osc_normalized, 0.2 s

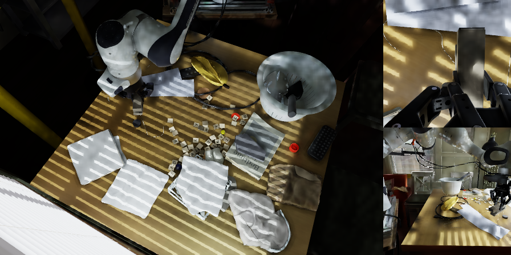R 639 -357 80, -13 -1 -99, -4 100 -1, 32. Camera 1143 -170 834, -45 1 -89, 1 100 0

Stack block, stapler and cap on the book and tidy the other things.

[0.058, 0.131, 0.055, 0.011, 0.002, -0.228, 0.99]
